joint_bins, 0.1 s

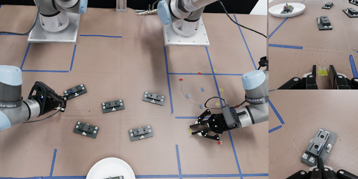R joints 80 -55 95 -87 -72 -162, 469 -239 20, -60 42 -68, 57 82 0, 0. L joints -61 -129 -102 -72 37 129, 615 317 19, 10 -86 -50, -99 -12 1, 26. Camera 871 14 798, -50 6 -86, 2 100 6

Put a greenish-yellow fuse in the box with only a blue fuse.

128 128 128 128 128 128 1 128 128 128 128 128 128 76
